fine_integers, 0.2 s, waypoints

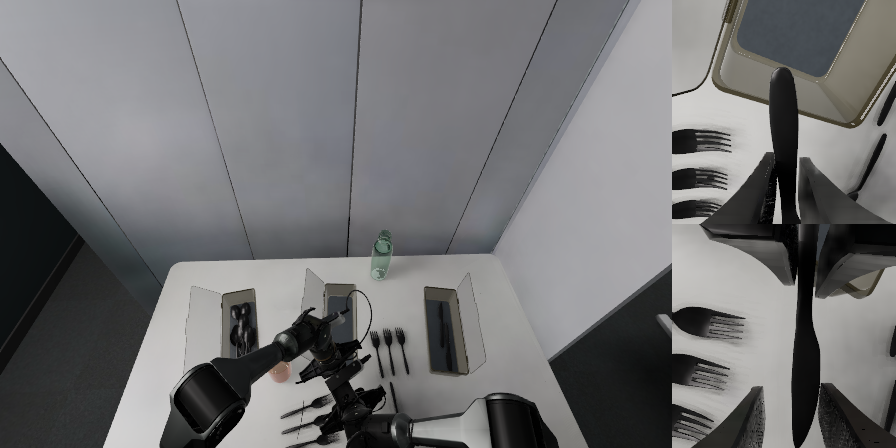R 164 -15 95, 46 2 -89, 43 -88 20, 29. L 237 12 94, -6 -25 -97, 40 -89 21, 9. Camera -62 36 976, 68 -4 -73, -5 -100 1
16394,-1471,9505,28734,7277,7084,2936,23673,1190,9437,28427,5872,-1606,929

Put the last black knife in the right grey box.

16617,-2113,9204,28703,7109,6916,0,23663,1183,9477,28437,5829,-1582,0
